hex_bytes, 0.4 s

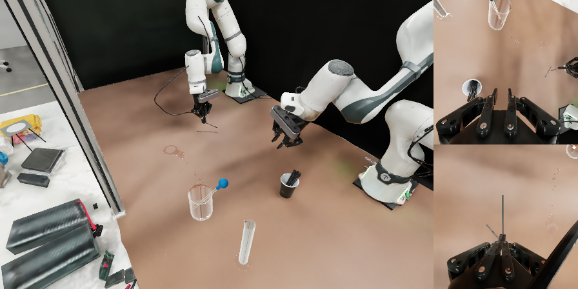R -71 693 1010, 12 98 -18, -74 -4 -67, 3. L 235 561 666, -29 93 21, -51 -34 79, 30. Camera 789, 0 65 76, 100 0 0

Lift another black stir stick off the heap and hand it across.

A257B578B7DE8D284DFF284B9D080A6B97BF7F1AB0
